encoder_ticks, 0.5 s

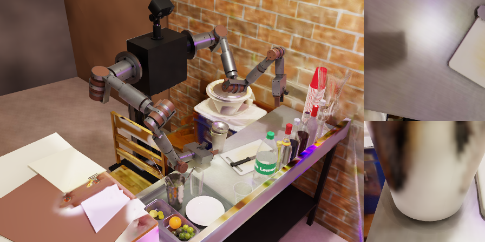R joints -16 88 -64 -63 91 -54 7, 514 -18 42, 6 97 -22, 100 -6 1, 72. L joints -141 -105 78 -101 21 135 -14, 655 379 235, 22 -9 -97, 29 -94 15, 72. Torso joints 581. Base. Camera 1511 -1209 1283, -59 57 -56, 70 72 0
1863,3053,1322,1328,3083,1437,2130,72,445,857,2932,893,2292,3583,1886,72,581,0,0,2048

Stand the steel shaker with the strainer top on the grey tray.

1849,3086,1333,1368,3090,1458,2144,72,445,857,2932,893,2292,3583,1886,72,581,0,0,2048
